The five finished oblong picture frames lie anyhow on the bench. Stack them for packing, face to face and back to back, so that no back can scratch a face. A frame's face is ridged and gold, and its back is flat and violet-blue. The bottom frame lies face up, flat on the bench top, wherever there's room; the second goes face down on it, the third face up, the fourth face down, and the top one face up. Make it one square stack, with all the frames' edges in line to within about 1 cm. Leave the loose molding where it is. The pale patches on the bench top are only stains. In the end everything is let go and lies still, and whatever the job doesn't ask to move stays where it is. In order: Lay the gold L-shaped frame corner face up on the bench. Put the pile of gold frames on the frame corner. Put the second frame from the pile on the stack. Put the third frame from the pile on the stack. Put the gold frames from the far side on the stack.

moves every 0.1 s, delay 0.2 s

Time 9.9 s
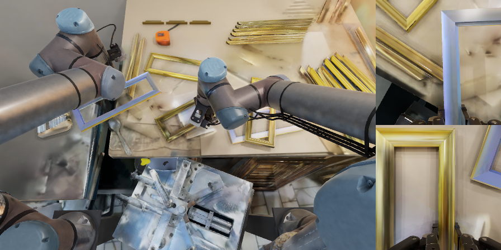C567 R519680335500600499551499414024 L431662359500600500552500414024

R500503500
R500503500
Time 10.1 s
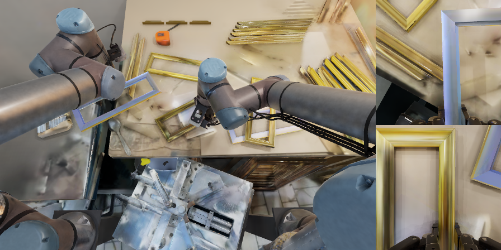C567 R519680335500600499551499414024 L431662359500600500552500414024

R500503500
R500504500
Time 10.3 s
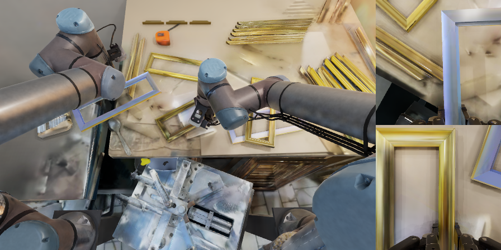C567 R519680335500600499551499414024 L431662359500600500552500414024

R500503500
R500503500
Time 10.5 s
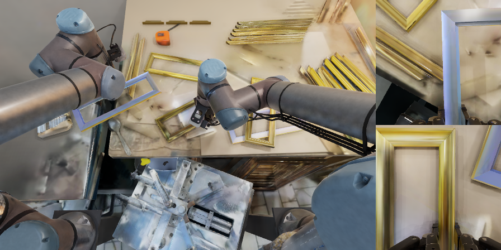C567 R519681335500600500551499414024 L431662359500600500552500414024

R500500500
hold
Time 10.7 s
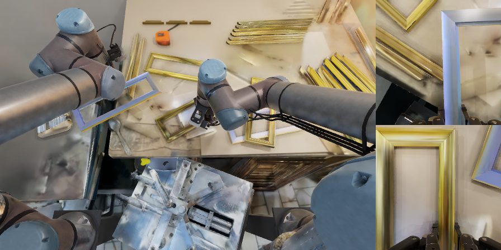C567 R519681336500600500551500414024 L431662359500600500552500414024

R500499499
R500498499
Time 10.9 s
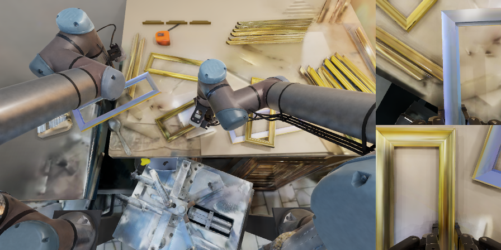C567 R519681336500600500551500414024 L431662359500600500552500414024

R500497499
R500496500
R500496500
R499496501500500500523
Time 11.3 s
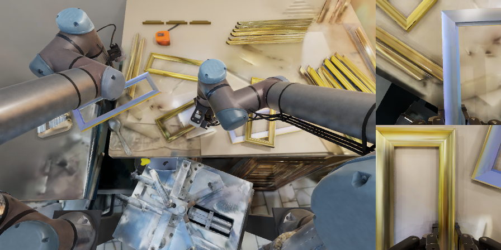C567 R519681335500600500551499414024 L431662359500600500552500414024

R499496501501500500524
R499497501501500500524
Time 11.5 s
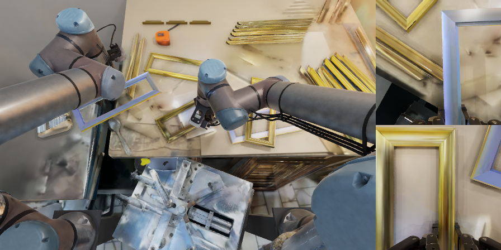C567 R519681335500600499551499414024 L431662359500600500552500414024

R499497501501500500523
R499498501500500500518
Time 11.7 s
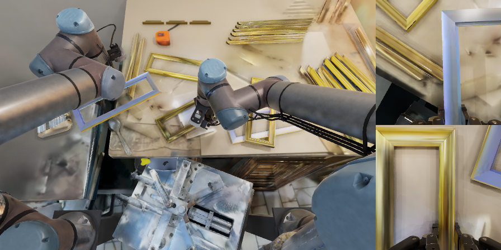C567 R519681335500600499551499414026 L431662359500600500552500414024

hold
hold
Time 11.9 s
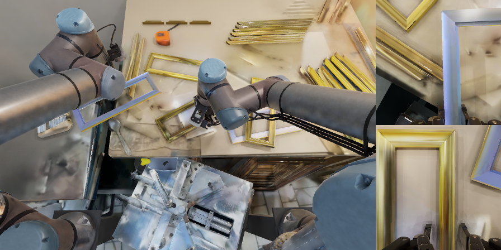C567 R519680336501600500550499414046 L431662359500600500552500414024

hold
hold
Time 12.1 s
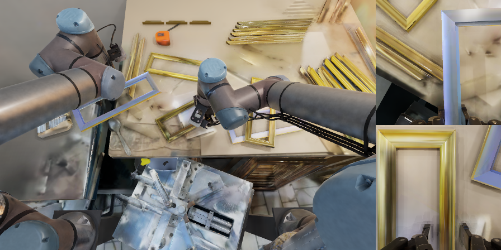C567 R519680336501600500551500414047 L431662359500600500552500414024

hold
hold
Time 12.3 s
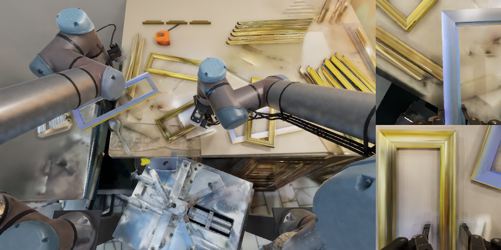C567 R519680336501600500551499414047 L431662359500600500552500414024

R500492500 L509500499
R500483500 L517501499
R518468503500495500500 L541503497
R535456506501489500500 L562505496
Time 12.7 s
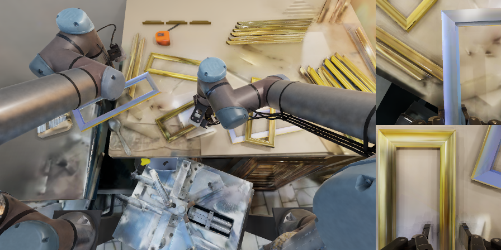C567 R519679336501600499551499414047 L432662359500600500552500414024

R561462510501481501500 L582506496
R581471513501475501500 L595507495
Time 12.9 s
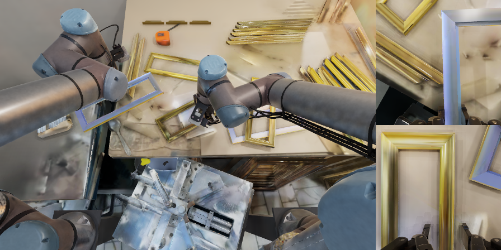C567 R520676336501600499552499414047 L435662358500600500552500414024

R596484514500471500500 L602508494
R605493516500468500500 L606508493
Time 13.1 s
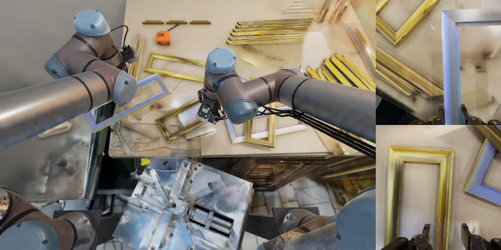C567 R526671337500600500557500418047 L445662358500600500552500414024

R609498516500467500500 L608509493
R611500516500466500500 L609509492
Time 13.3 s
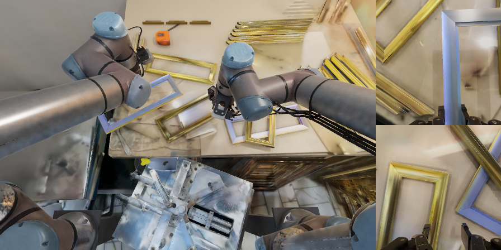C567 R537668339500600500567500426047 L456663357500600500552500414024

R611501517500466500500 L609509492499501501490
R611502517500466500500 L609509492
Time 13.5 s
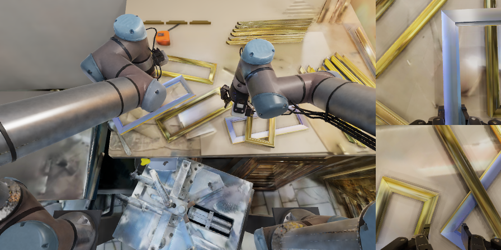C567 R550668341500600500576500435047 L469664357500600500552500414024

R603502515500469500500 L601508492
R595502514500471500500 L593508493
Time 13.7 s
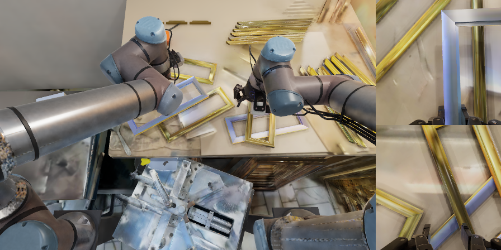C567 R563668343500600500585500447047 L482665356500600500552500414024

R575501510500477500500 L573506494
R558501508500483500500 L556505495
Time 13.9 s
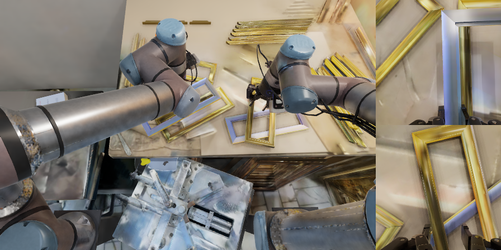C567 R576668345500600500591500459047 L495666355500600500551500414024

R538501504500489500500 L536504497
R523501503500494500500 L522503498
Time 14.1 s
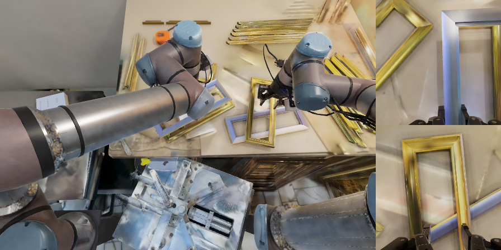C567 R586668347500600500595500469047 L505667354500600500551500414024

R513500502501497500500 L512502499
R506500501 L506501499
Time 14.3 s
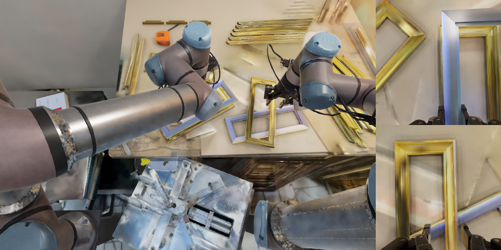C567 R591669347500600499597500474047 L510667354500600499551500414024

R503500501 L503501500
hold
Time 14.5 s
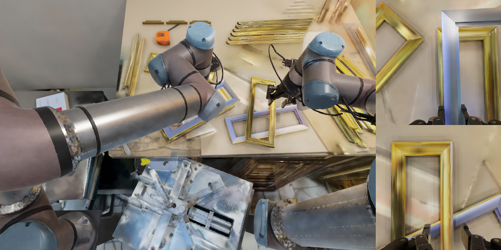C567 R592669347500600500597500476047 L511667354500600499551500414024

hold
hold
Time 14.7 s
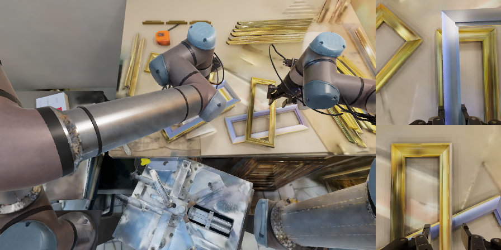C567 R593669348500600500597500476047 L512668353500600499551500414024

hold
hold
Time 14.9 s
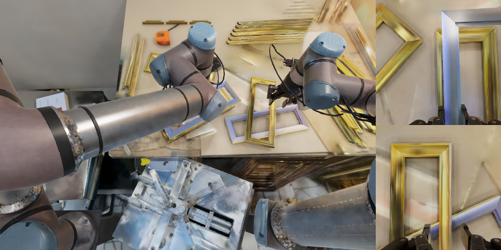C567 R593669348500600500597500476047 L512668354499600499551500414024

hold
R501510500497499501500 L493509502
R501519500494499501500 L486518504
R501526500493499502500 L485524504
R501529500494499501500 L486527504
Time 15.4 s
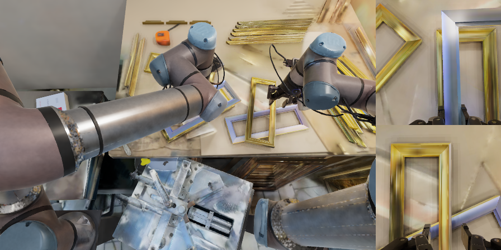C567 R593669347500600500597500476047 L512668354499600499551500414024

R501526500496500501500 L491524503
R501522500 L494520502
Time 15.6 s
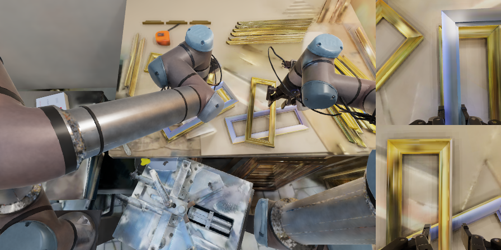C567 R593672347499600497597500477047 L510671354499600499551500414024

R501515501 L497515501
R500511500 L498510501
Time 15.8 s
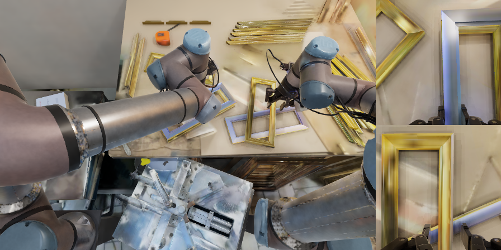C567 R593675347498600495597500477047 L509674355499600499551500414024

R500506500499500500460 L499506500500500500523
R500504500499500500460 L499503500500500500523
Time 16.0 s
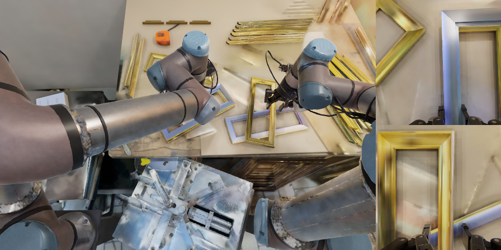C567 R593677348498600495597500477047 L508676355499600499551500414024

R500502500499500500460 L499502500500500500523
L499501500500500500523
